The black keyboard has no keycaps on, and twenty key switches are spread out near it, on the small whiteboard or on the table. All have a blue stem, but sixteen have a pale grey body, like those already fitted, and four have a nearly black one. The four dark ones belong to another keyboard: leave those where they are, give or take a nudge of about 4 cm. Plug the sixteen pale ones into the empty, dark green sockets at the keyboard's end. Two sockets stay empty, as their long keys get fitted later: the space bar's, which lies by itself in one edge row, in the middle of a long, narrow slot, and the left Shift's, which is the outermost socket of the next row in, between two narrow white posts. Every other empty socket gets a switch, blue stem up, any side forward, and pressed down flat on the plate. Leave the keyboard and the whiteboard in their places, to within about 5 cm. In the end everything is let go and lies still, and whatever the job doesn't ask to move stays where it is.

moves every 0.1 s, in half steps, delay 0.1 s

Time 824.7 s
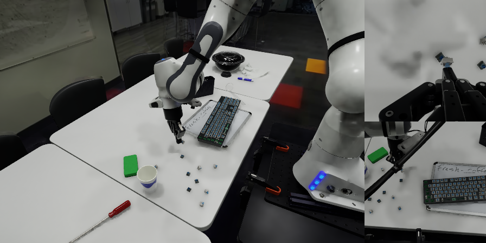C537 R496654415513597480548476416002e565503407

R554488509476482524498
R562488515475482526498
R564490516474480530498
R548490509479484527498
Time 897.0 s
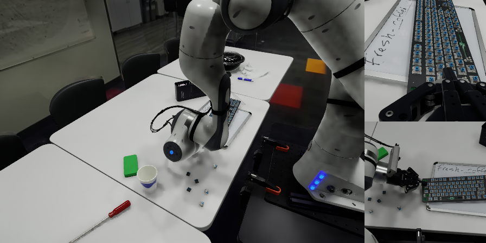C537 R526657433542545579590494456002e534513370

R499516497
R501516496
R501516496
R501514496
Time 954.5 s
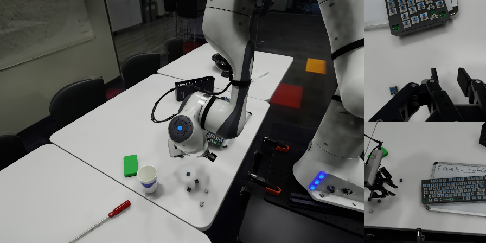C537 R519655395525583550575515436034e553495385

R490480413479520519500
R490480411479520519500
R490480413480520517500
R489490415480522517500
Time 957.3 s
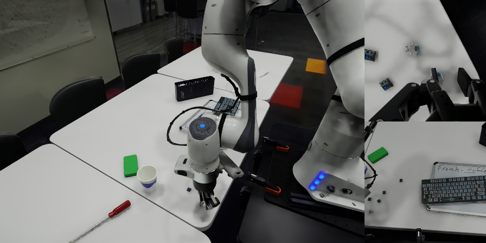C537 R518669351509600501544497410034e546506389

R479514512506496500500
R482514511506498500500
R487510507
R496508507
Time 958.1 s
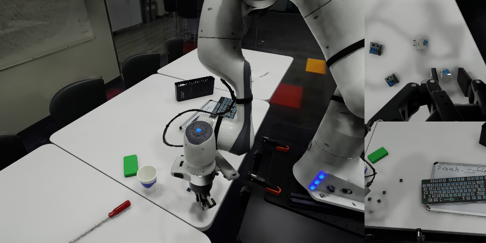C537 R515671352508600504546500411034e544507388

R502496501
R503496499
R503496499
R503496499
R503496499
R503496499
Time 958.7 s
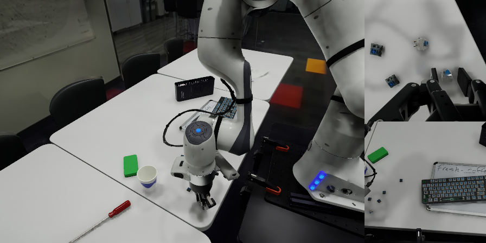C537 R515671352508600504545500411034e544507388

R503496499
R503496499
R503496499
R502496501
R502496501
R501496503
R501496503
R501496503
hold
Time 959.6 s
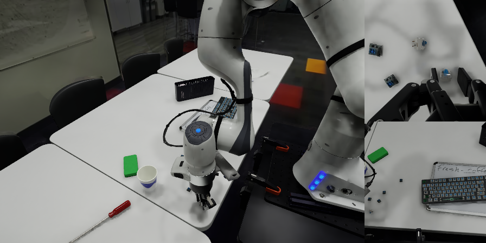C537 R515671352508600504545500411034e544507388

hold
hold
hold
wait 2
R500502500500498500484
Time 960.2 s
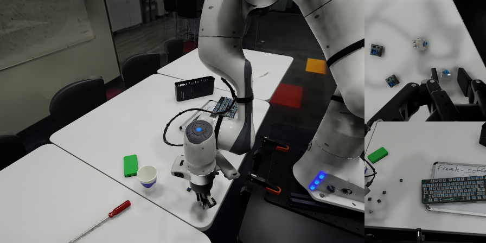C537 R515670352508600504545500411034e545507388

R500504500500500500484
R500504500500500500469
R500504500500500500478
R500504500500500500482
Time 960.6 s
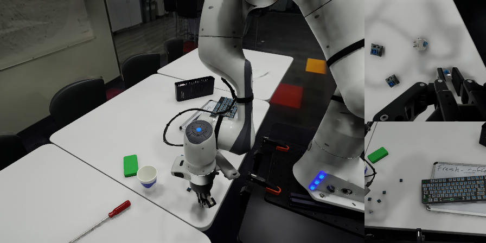C537 R515670352508600504546500411014e545507388

R500504500500500500486
R500492500500500500486
R500480500500500500486
R500476500502500492490
R499472502507500485490
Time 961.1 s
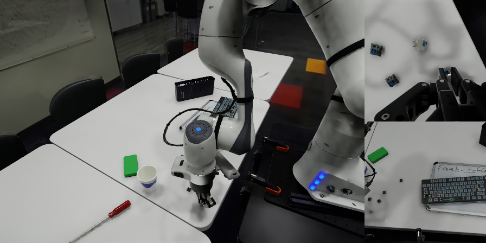C537 R515670352509599504545499411014e545506388

R499476502515498473490
R498482499520498464490
R494488498524498457490
R487494496525498455490
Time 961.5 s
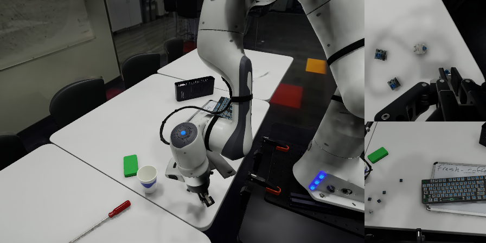C537 R517666353526596514545500411014e545505386

R484504491523498453490
R483514486521500452490
R482520484521500452490
R481524486522500450490
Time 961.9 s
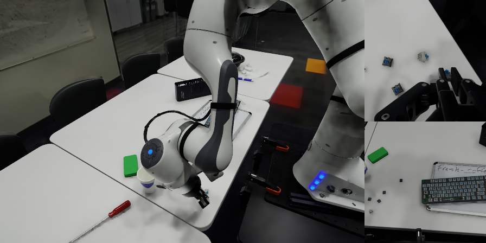C537 R517663354548584526546501411014e539510381

R481526486520502456490
R481532488516502461490
R482536492513502473490
R484538497510502480490
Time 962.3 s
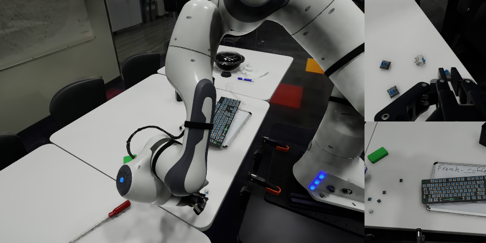C537 R517664352563570534547500412014e532520376

R485538500506502487490
R487534502504502493490
R487530502
R487526502
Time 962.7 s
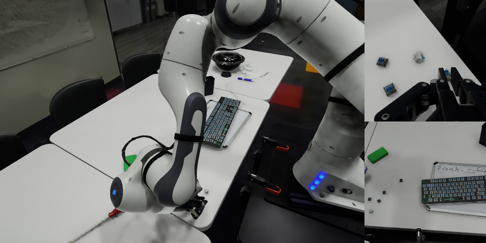C537 R517667352567566534547499412014e529526374

R489522503
R489520503
R489518503
R489518503
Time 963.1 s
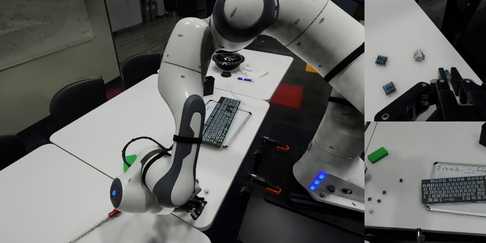C537 R516668352567566534546498411014e529527374

R489518503
R489516501
R492514500
R494510498
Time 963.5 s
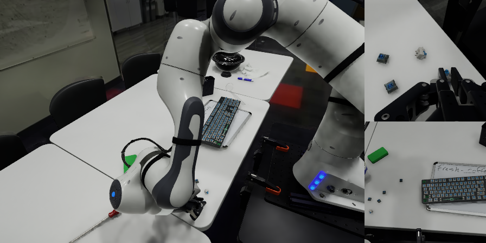C537 R515669352567566535546500411014e528528373

R496506499
hold
hold
hold
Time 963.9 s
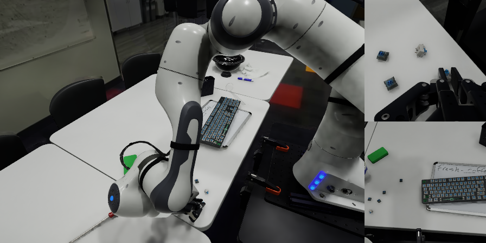C537 R515670352567565535546500411014e528529372

hold
hold
R502500501499502502514
R502500501499502502508
R502500501499502502512
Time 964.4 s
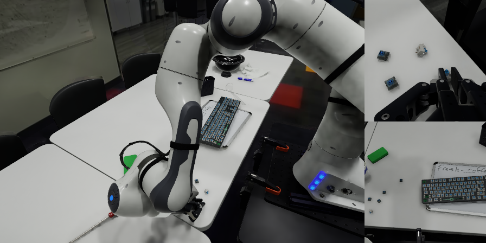C537 R515670352567565535546500411022e528529372

R502500501499500502505
R501492498499500502512
R501482498499500502508
R503478499496500507506
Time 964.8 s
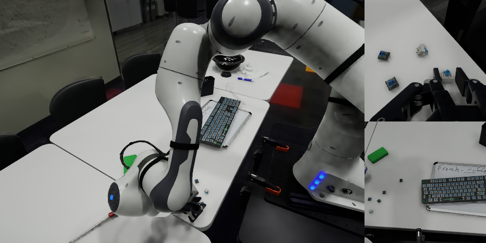C537 R515670352567565535546500411035e528529372

R504476499491500514500
R508476500486500525500
R515474505483498534500
R517472512480498542500
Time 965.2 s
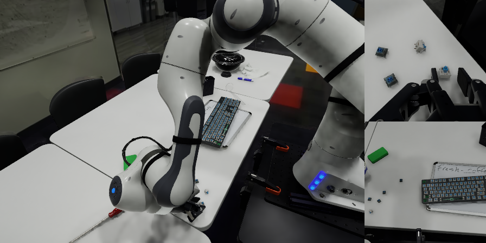C537 R514670351562573529544498410034e530524376

R522470515481496546500
R527470515482496549500
R528470511482496549500
R529468507483496547500
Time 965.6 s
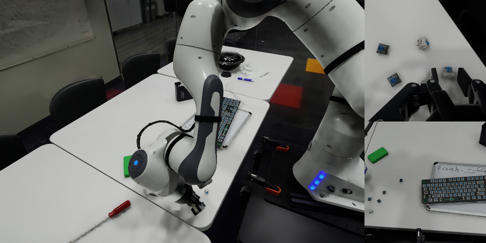C537 R514670353544588519545497411034e538514383

R530470505483498547500
R527474507485498541500
R527478508487498536500
R522482505492498527500
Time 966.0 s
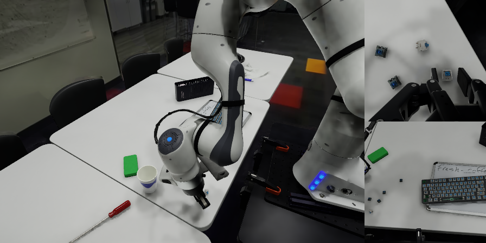C537 R516669353524596510545498411034e544507387

R516486503494498519500
R513490500498498512500
R509494499501498509500
R506494500502498507500
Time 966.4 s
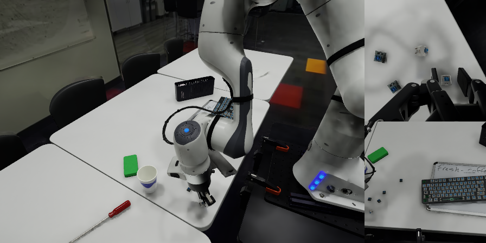C537 R517669354518598507545498411034e546505388

R504496499503498505500
R505496497
R505496497
R505496497501496504500
